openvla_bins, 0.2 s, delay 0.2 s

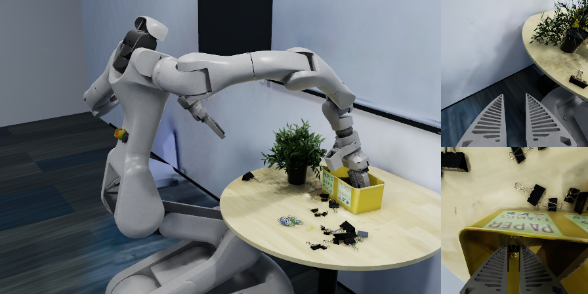R 500 171 1806, 35 89 28, -39 -13 91, 22. L 4 -57 2218, 65 71 29, 5 34 -94, 40. Base. Camera 819, 0 -94 -34

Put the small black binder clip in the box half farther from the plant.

128 129 128 128 128 128 79 128 128 128 128 128 128 86 128 128 128
